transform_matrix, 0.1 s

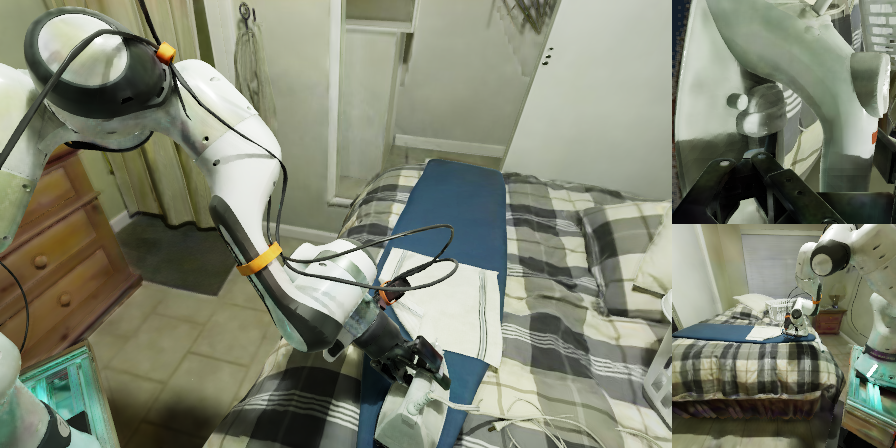R 558 -275 125, 32 -77 -55, 18 -52 84, 68. Camera 214 -405 714, 52 62 -59, 78 -63 2
matrix: 0.928 0.185 0.324 0.558 0.373 -0.516 -0.771 -0.275 0.025 0.837 -0.547 0.125; gripper: 0.068

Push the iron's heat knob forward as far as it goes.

matrix: 0.926 0.098 0.365 0.546 0.377 -0.302 -0.875 -0.269 0.025 0.948 -0.317 0.141; gripper: 0.063
